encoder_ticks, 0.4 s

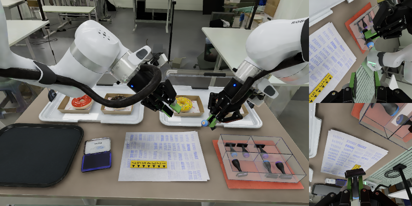R joints 35 -22 -19 -145 27 119 68, 361 -198 149, -18 46 -87, -89 -45 -5, 14. L joints -24 -5 -13 -128 -65 123 30, 350 -64 208, -26 -75 -61, -33 -52 79, 37. Camera -65 3 573, 78 -1 -63, 1 -100 3
2451,1798,1828,401,2350,3407,2817,14,1771,1989,1897,591,1308,3449,2384,37

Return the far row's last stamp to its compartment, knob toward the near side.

2428,1803,1813,414,2230,3359,2723,0,1781,2063,1916,668,1339,3314,2444,38
